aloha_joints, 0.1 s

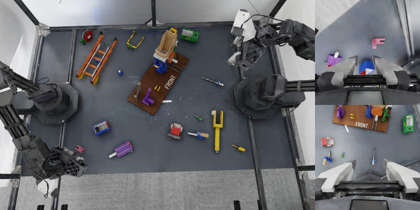R joints -21 -48 33 -1 74 2, 72 -277 299, 18 46 -87, 93 -36 0, 61. L joints -71 6 30 19 70 42, -245 320 81, 33 -16 -93, 53 85 3, 34. Camera -319 -13 968, 30 1 -95, -2 -100 -1
[-1.237, 0.106, 0.525, 0.328, 1.224, 0.735, 0.54, -0.373, -0.835, 0.578, -0.024, 1.292, 0.043, 0.99]

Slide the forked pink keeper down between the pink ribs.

[-1.339, 0.116, 0.545, 0.388, 1.254, 0.680, 0.54, -0.373, -0.835, 0.578, -0.024, 1.292, 0.043, 1.00]
